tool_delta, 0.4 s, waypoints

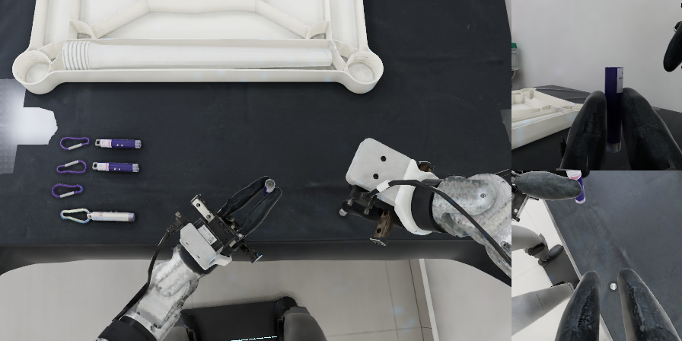R 134 558 120, -52 82 24, 42 0 91, 13. L 28 585 132, 70 -35 63, 67 -1 -74, 12. Camera 719, 3 96 26, 100 -3 0

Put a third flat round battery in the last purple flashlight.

R342554486480499528506 L500500500500500500488
